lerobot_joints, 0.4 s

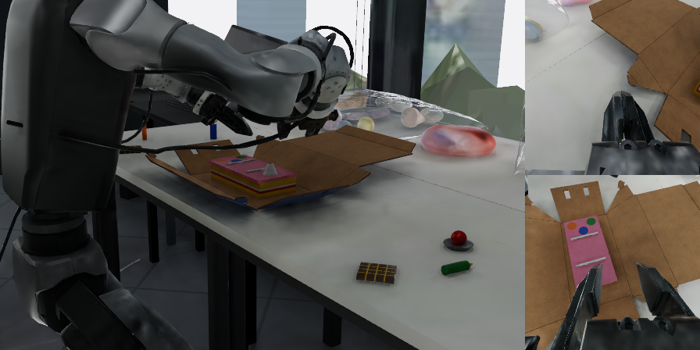R joints -57 -59 40 -6 41 39 49, 314 -69 98, 21 71 -67, 96 -27 2, 40. L joints -41 50 -18 29 -29 19 -48, 386 182 47, 57 -60 -56, -72 -69 0, 0. Camera -313 -909 326, 54 80 -27, 83 -56 0
{"right_j1.pos": -57.0, "right_j2.pos": -58.9, "right_j3.pos": 39.7, "right_j4.pos": -6.3, "right_j5.pos": 40.9, "right_j6.pos": 38.8, "right_j7.pos": 48.5, "right_grip.pos": 46, "left_j1.pos": -40.5, "left_j2.pos": 50.2, "left_j3.pos": -18.4, "left_j4.pos": 29.0, "left_j5.pos": -28.6, "left_j6.pos": 18.7, "left_j7.pos": -48.3, "left_grip.pos": 0}

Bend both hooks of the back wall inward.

{"right_j1.pos": -50.5, "right_j2.pos": -61.6, "right_j3.pos": 34.6, "right_j4.pos": 8.0, "right_j5.pos": 41.1, "right_j6.pos": 27.5, "right_j7.pos": 50.9, "right_grip.pos": 9, "left_j1.pos": -40.5, "left_j2.pos": 50.2, "left_j3.pos": -18.4, "left_j4.pos": 29.0, "left_j5.pos": -28.6, "left_j6.pos": 18.7, "left_j7.pos": -48.3, "left_grip.pos": 0}
